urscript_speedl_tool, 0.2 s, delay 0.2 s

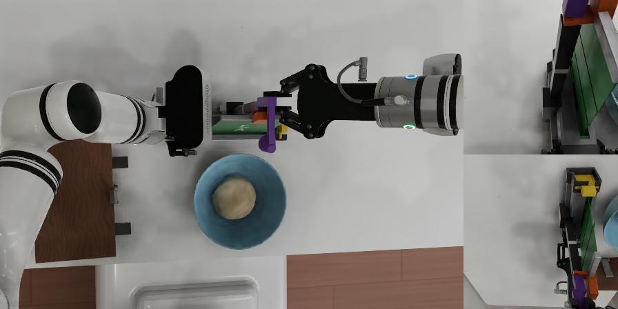R 198 629 62, -71 70 5, 1 9 -100, 12. L 121 809 36, 54 84 0, 1 -1 -100, 44. Camera 854, 22 98 -1, 98 -22 0

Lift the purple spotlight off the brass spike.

speedl(in_tool([0.019, -0.018, -0.089, -0.03, 0.26, -0.15]), a=5) # right
rq_move(255) # right
speedl(in_tool([0.000, 0.000, 0.000, 0.00, 0.00, 0.00]), a=5) # left
rq_move(255) # left
